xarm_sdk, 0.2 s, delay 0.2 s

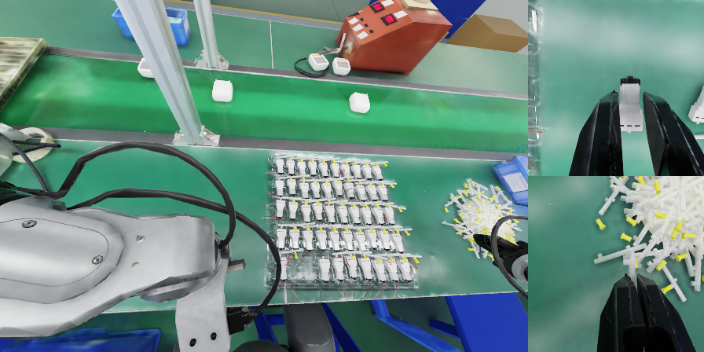R 160 -507 34, 56 -37 -74, -56 -83 0, 3. L 144 60 59, -8 -1 -100, -15 99 0, 16. Camera 153 1 377, 44 -8 -89, -5 -100 7
right.set_servo_cartesian([160.3, -506.6, 34.3, -179.8, -42.1, -34.3])
right.set_gripper_position(34)
left.set_servo_cartesian([143.6, 59.9, 58.7, -180.0, -4.9, -171.4])
left.set_gripper_position(173)

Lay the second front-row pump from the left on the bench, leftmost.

right.set_servo_cartesian([183.5, -471.2, 44.1, -179.4, -43.5, -26.4])
right.set_gripper_position(0)
left.set_servo_cartesian([145.5, 146.7, 59.4, -179.9, -5.1, -175.3])
left.set_gripper_position(20)
